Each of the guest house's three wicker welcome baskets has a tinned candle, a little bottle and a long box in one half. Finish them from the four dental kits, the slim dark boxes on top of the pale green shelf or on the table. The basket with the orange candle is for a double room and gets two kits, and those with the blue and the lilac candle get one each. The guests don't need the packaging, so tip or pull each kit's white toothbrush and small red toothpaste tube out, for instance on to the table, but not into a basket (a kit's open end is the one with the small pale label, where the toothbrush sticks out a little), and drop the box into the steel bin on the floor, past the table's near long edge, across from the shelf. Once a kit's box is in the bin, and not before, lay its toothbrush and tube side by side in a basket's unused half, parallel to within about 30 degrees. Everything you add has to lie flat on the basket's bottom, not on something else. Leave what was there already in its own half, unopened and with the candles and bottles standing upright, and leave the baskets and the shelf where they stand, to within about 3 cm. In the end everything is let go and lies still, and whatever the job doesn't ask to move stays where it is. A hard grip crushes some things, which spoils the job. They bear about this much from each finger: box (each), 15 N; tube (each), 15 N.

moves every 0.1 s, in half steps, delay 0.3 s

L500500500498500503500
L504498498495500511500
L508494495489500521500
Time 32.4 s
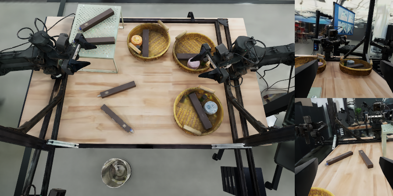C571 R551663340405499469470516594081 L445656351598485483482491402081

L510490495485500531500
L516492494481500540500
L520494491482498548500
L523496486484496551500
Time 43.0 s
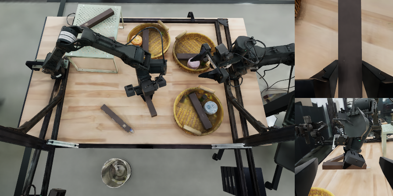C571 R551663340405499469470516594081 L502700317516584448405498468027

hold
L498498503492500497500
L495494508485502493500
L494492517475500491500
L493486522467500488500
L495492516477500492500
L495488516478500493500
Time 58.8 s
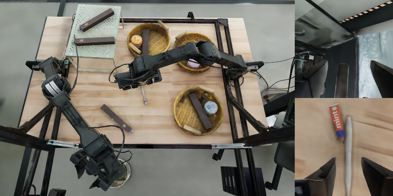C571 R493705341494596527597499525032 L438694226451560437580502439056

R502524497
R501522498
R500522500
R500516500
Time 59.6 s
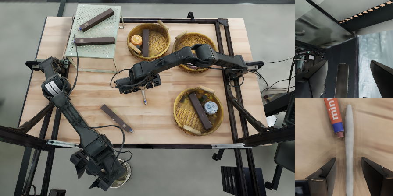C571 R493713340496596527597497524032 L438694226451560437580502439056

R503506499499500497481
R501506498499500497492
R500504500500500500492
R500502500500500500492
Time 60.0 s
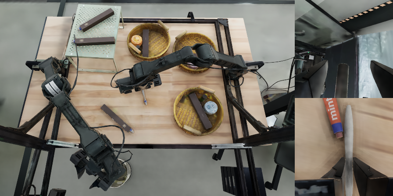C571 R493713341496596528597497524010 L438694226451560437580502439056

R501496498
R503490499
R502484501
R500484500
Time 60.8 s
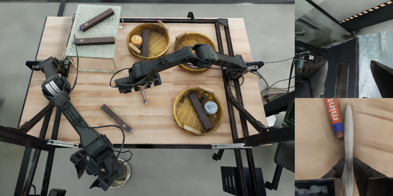C571 R494711340497596527597496524009 L438694226451560437580502439056

R500488500
R500488500
R500488500
R502488501
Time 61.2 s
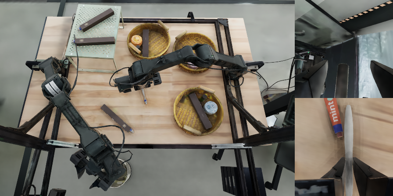C571 R493709340497596527597497524009 L438694226451560437580502439056

R500488500
R500488500
R498486499
R500488500
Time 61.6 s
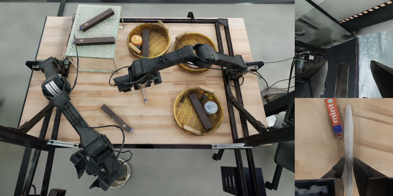C571 R493707340497596527597496524009 L438694226451560437580502439056

R500490500
R499494502
R499494502
hold
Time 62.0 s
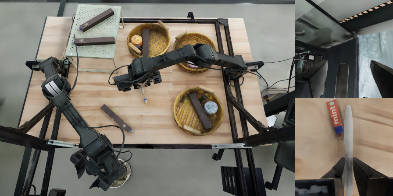C571 R493705340497596527597496524009 L438694226451560437580502439056

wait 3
R505496492
R519488470500496500492
R543480444500492500492
R568472420500490500492
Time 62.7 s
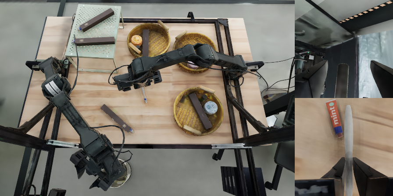C571 R494704340497596527597496524009 L438694226451560437580502439056

R589468409499488502492
R609470408500486500492
R623472415500484500492
R631474429500484500492
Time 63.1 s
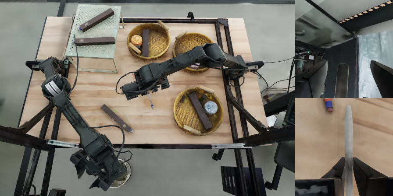C571 R506699326495596527595497530009 L438694226451560437580502439056

R632482446500486500492
R622488464500488500492
R606496480500488500492
R580498489500492500492
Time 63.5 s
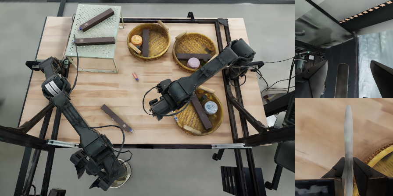C571 R531693311491596527591497541009 L438694226451560437580502439056

R547500497
R517500499
hold
hold
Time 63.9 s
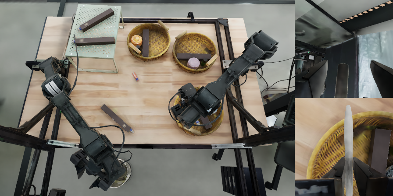C571 R547692308489596526589497546009 L438694226451560437580502439056

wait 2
R514514497499506502492
R528530494500512500492
R531548492500514500492
R529556492500510500492
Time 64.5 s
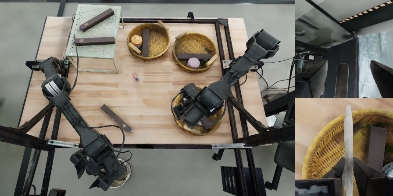C571 R548692308489596526589497545009 L438694226451560437580502439056

R519560496
R508556498
R502544501
R500536500
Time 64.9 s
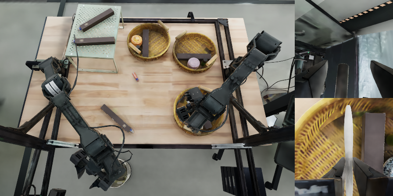C571 R554702306491596527592498538009 L438694226451560437580502439056

R500526500
R502522501
R500512500500502500514
R502506501500502500508
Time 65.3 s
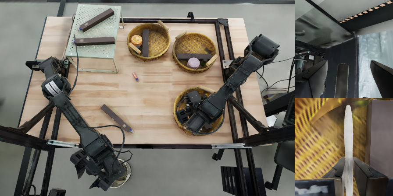C571 R554710306491596527592498538009 L438694226451560437580502439056

R500500500500500500505
hold
hold
hold
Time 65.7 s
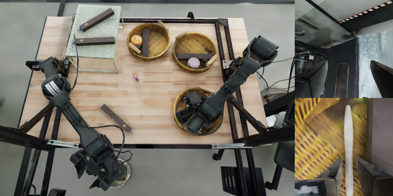C571 R555711306491596527592498538017 L438694226451560437580502439056

hold
R500490500
R500480500
R500458500500500500526
R499442502502500501526
R500432500500500500516
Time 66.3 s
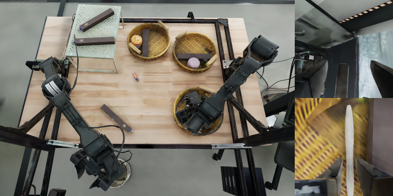C571 R554710306491596527593498538017 L438694226451560437580502439056

R500430500
R500456500
R500486500
hold
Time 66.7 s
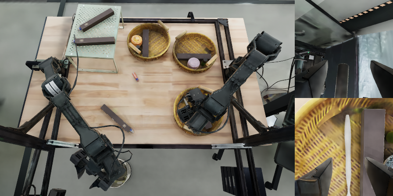C571 R554697306491596527593498538042 L438694226451560437580502439056

hold
hold
hold
R493500500
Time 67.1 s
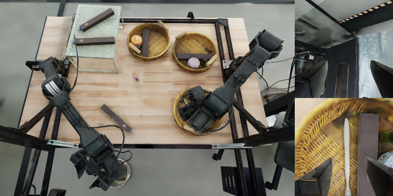C571 R554695306491596527593498538042 L438694226451560437580502439056

R471498501498500499500
R441496503494498498500
R414494509488498500500
R388490519485496502500
R368490537485496505500
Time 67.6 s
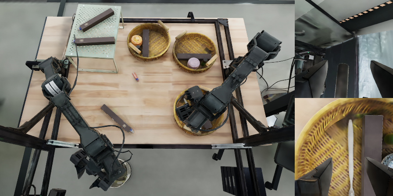C571 R549695306492596525592498538042 L438694226451560437580502439056

R355490557487494506500
R351488578487494509500
R353488596490492512500
R365488611493492515500
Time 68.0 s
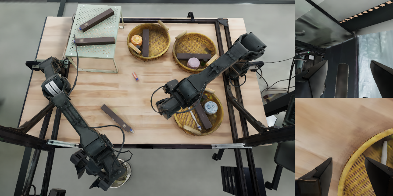C571 R524694313490598515591504540042 L438694226451560437580502439056

R380488621495492516500
R399490618498494515500
R422492607500494512500
R446494584501496510500
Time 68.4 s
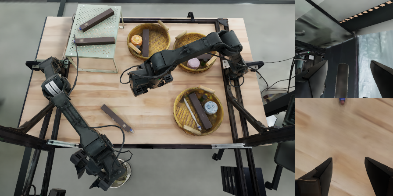C571 R497692335481598508588514545042 L438694226451560437580502440056

R469496552
R488498519
hold
hold
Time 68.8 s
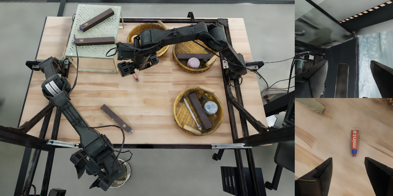C571 R485691353474596507586520547042 L438694226451560437580502439056

hold
hold
hold
hold
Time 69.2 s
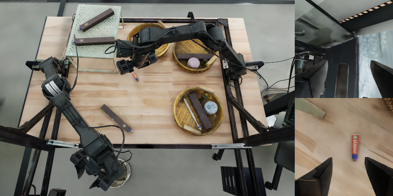C571 R485692353474596507586520547042 L438694226451560437580502439056

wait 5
R499516502498498496495
R499534502495500492495
R498552503494500487492
R500560504494500484495
R501562503494500487500
R501560503495500490500
R499550502497500493500
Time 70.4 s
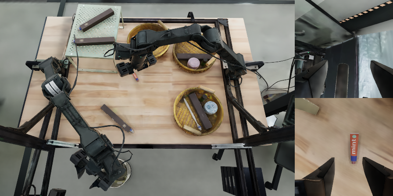C571 R485700354482598503587515546033 L438694226451560437580502439056

R499542502499500494500
R500530500
R500524500
R501514498
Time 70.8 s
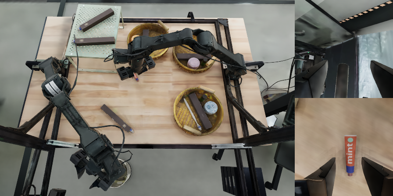C571 R485710354487599501588511546033 L438694226451560437580502439056

R501508498
R500508500500500500495
R502508501499500497495
R502506501499500497491
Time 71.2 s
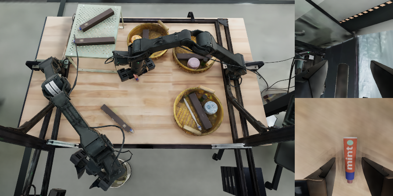C571 R485713354487599501588511546033 L438694226451560437580502439056

R503506499500500500491
R501506498500498500491
R500504500500498500491
R500506500501500498491
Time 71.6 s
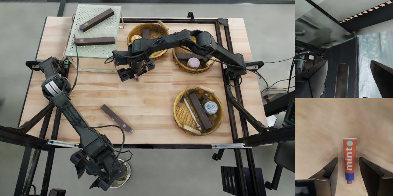C571 R485713354487599501588511546023 L438694226451560437580502439056

R501506498499500497493
hold
hold
hold
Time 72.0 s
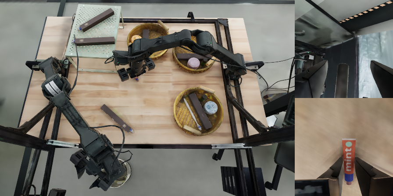C571 R485713354487599501588511546014 L438694226451560437580502439056

R502488501500500500506
R503476499
R500454500
R497434501
